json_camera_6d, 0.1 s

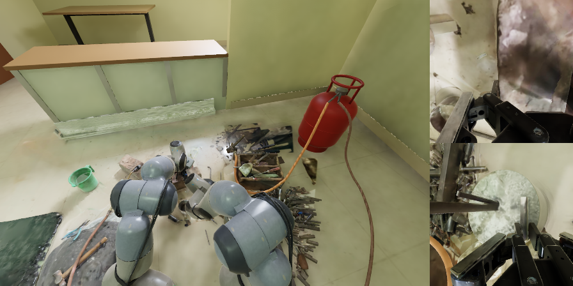R 61 410 1004, 55 68 48, -81 58 9, 17. L -221 244 1223, 1 71 71, -41 -64 65, 83. Camera 1115, -1 -71 -71
{"right": {"position": [0.061, 0.410, 1.004], "rotation": [0.215, 0.442, -0.871, -0.809, 0.580, 0.094], "gripper": 0.017}, "left": {"position": [-0.221, 0.244, 1.223], "rotation": [-0.914, 0.296, -0.277, -0.405, -0.644, 0.649], "gripper": 0.083}}

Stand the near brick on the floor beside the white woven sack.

{"right": {"position": [0.061, 0.411, 1.004], "rotation": [0.217, 0.441, -0.871, -0.809, 0.580, 0.092], "gripper": 0.017}, "left": {"position": [-0.220, 0.219, 1.207], "rotation": [-0.911, 0.308, -0.274, -0.412, -0.652, 0.636], "gripper": 0.043}}
